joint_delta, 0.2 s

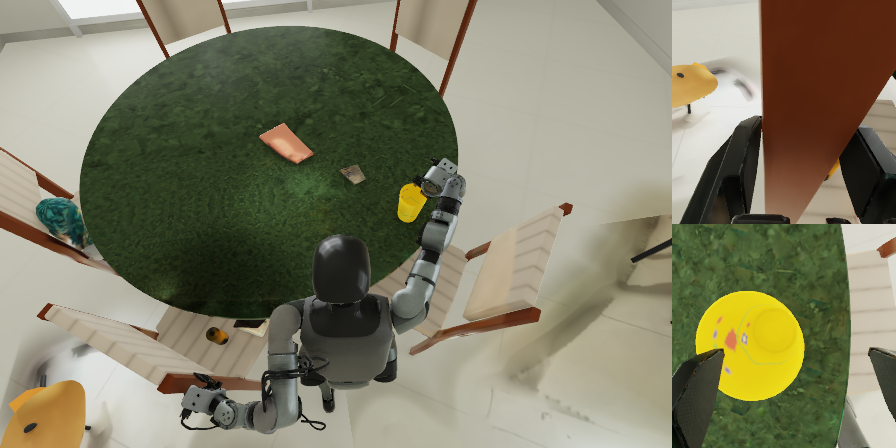R joints -103 -45 -3 76 91 71 -72, 398 -256 178, 37 -14 -92, -64 -76 -14, 81. L joints 66 7 27 7 -81 -32 -28, -136 424 47, 44 84 -31, 90 -43 10, 41. Camera -175 7 1029, 48 3 -88, 1 -100 -2

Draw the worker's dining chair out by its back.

R500500500500500500500501 L526463502537477503482459
